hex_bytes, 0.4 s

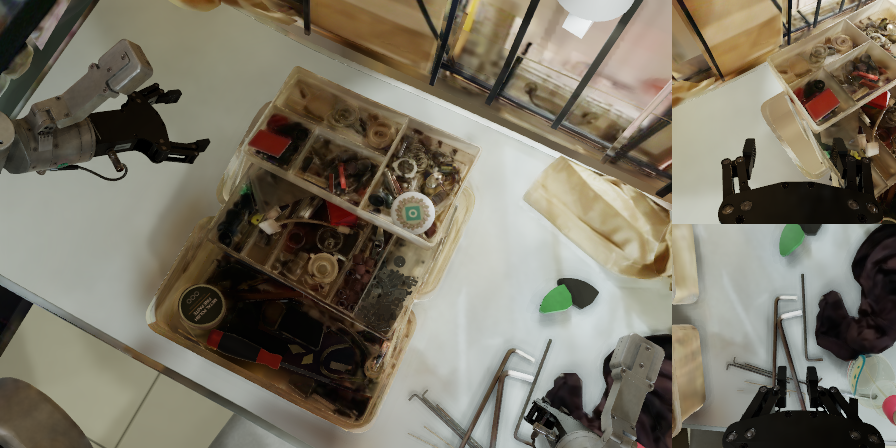R 266 948 50, 7 92 38, 87 12 -47, 18. L -190 858 396, 68 60 41, 51 1 -86, 69. Camera 1135, 0 96 29, 100 0 0

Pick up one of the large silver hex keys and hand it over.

56A585B4F76B5A87FFC04800800800800800800000
